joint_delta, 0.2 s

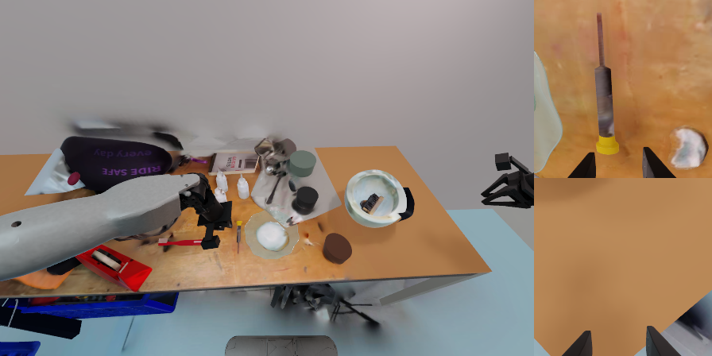R joints -79 -97 87 97 -32 -31 65, 470 -576 211, 23 30 -93, 79 -62 -1, 28. L joints 68 66 -90 -117 -27 -32 60, 452 194 83, 2 -23 -97, -5 97 -23, 25. Torso joints -398. Base. Head 0 48. Camera 157 58 657, 66 0 -75, 0 -100 0

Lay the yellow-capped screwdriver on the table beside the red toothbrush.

R500500500500500500500501 L477497515503496500501499 B500500500
